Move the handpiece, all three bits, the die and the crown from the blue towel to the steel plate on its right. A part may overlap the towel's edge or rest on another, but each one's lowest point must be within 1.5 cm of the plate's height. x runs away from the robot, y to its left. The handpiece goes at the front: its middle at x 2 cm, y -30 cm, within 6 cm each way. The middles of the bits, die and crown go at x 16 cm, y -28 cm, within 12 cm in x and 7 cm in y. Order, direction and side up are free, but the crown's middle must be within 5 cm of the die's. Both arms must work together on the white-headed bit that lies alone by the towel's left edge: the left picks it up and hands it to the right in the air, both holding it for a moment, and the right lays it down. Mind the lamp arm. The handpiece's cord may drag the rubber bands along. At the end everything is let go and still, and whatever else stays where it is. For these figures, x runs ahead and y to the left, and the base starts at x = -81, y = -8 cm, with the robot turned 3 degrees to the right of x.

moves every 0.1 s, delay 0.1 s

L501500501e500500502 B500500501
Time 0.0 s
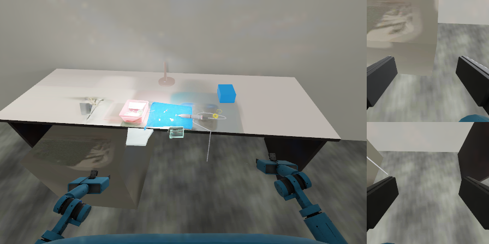C544 R603699379502570572600501496073e608657249 L391710365498569573600503501072e387660234 E500543

R498503498 L502501500497501501500e499500505
R497504498 L507500502495503502500e500500512
R498503499 L512498505494505502500e500499517
R499502499 L517497505492507502500e500498523
R499502499 L521495505491510503500e500497527
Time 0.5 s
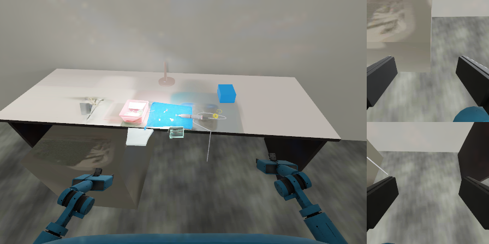C544 R603699379502570572600501496073e608657249 L396710367500575567600505494072e388659241 E500543

L525492504490512504500e501496531
L528488501489514504500e501494534
L530484498488517504500e501492537
L530481495488519505500e502490539
L528478492488521506500e502488539
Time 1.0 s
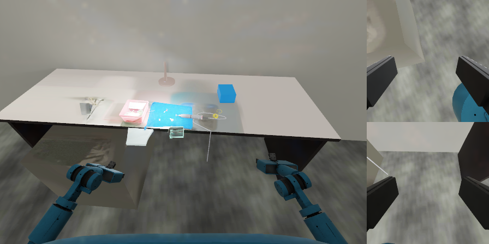C544 R603699379502570572600501496073e608657249 L413705367511588547593508464072e389656259 E500543

L525476488488522506500e502486538
L521473485489523507500e502485537
L516471484490523507500e502484535
L511472483490522507500e501483532
L506472483491522507500e501483529
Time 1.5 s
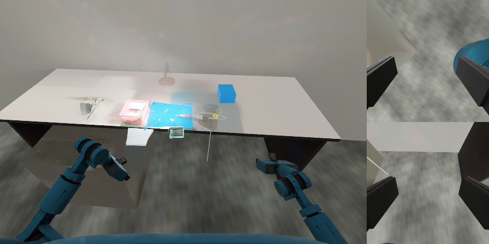C544 R603699379502570572600501496073e608657249 L426690358514597520567506426072e391649279 E500543

L501474484492520507500e501485525
L498477486494517507500e501486520
L496481488495514506500e500489516
L496487492496509504500e500492511
L496493495498505502500e499496506
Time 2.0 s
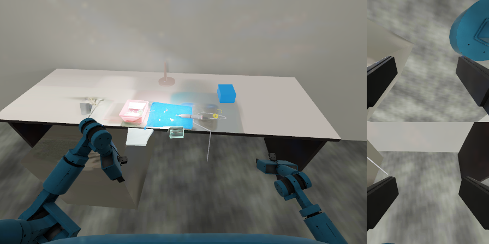C544 R603699379502570572600501496073e608657249 L428678350506600504537501407072e392641291 E500543

L497498498e498499501
L497501499
L497502498
L497502498
L497502499
L497502499
L498502499
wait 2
L500494500500500500460
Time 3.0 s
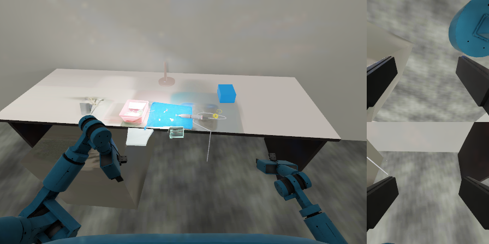C544 R603699379502570572600501496073e608657249 L428676350506600503534501406072e392640293 E500543

L500488500500500500460
L500487500500499500460
L500486501500499500470
L501491501500500500485
L501497501500500500494
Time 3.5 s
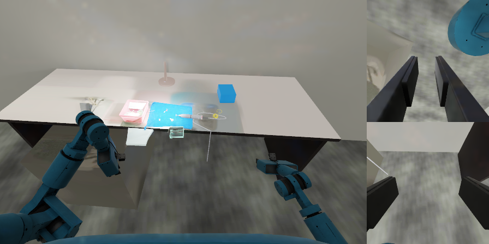C544 R603699379502570572600501496073e608657249 L427671349505600502535500406018e393638295 E500543

hold
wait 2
R498500500e499500501
R493500500499501503500e498500503
R487501500497503506500e497499506
R481501501496505508500e495499509
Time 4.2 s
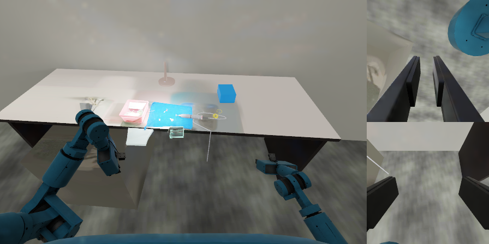C544 R602700378502571570600504494073e607657250 L427670349505600502535500406015e393638295 E500543

R474501501496505510500e493498511
R469500500495506512500e492498512
R464500499493508513500e490497515
R460499498492508513500e489496518
R457497496491509514500e488495519
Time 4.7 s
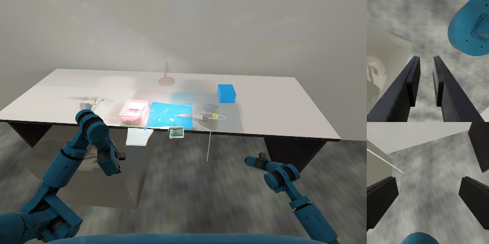C544 R586700378494578563595524479073e603656257 L427670349505600502535500406015e393638295 E500543

R455496493489510514500e487494520
R453494492488510514500e485493521
R452492490488511513500e485492521
R452490487487511511500e485491521
R454489484486512510500e484490522
